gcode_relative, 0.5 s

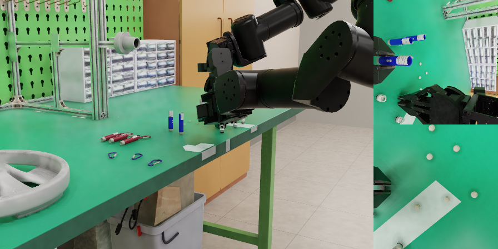R 426 -66 13, 0 -1 -100, -63 -78 1, 7. L 406 72 62, 73 -59 -35, -63 -78 0, 13. Camera -173 1087 297, 51 -83 -22, -85 -53 0

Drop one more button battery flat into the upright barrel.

T1 G91 G1 X-1.3 Y2.1 Z13.2 A0.0 B-0.1 C-0.1 S0.0
T2 G91 G1 X0.0 Y0.0 Z0.0 A0.0 B0.0 C0.0 S0.0
